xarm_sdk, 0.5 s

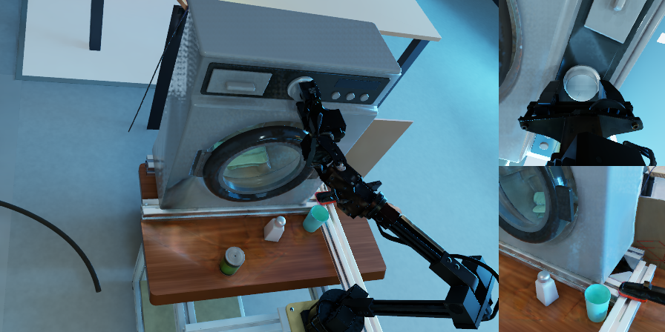R 295 119 432, 100 0 0, 0 37 93, 43. Camera -203 497 918, 54 -37 -75, -21 -93 31
arm.set_servo_cartesian([295.4, 119.3, 432.5, 90.3, 22.0, 90.2])
arm.set_gripper_position(733)

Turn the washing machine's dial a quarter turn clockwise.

arm.set_servo_cartesian([294.6, 119.6, 433.0, 89.9, 22.4, 90.0])
arm.set_gripper_position(850)
